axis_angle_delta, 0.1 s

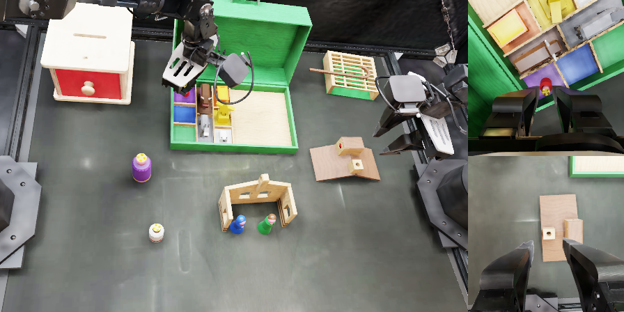R 67 -221 151, 0 34 -94, 100 1 0, 32. L 260 114 36, -1 -3 -100, -85 52 -1, 15. Camera -260 191 700, 46 -21 -86, -10 -98 19

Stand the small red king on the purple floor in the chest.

right position: 0.0 0.0 0.0; rotation: 0.83 -0.36 -0.43 0.1; gripper: 3.2
left position: -0.3 0.4 -1.2; rotation: 0.83 0.55 0.02 1.5; gripper: 0.0
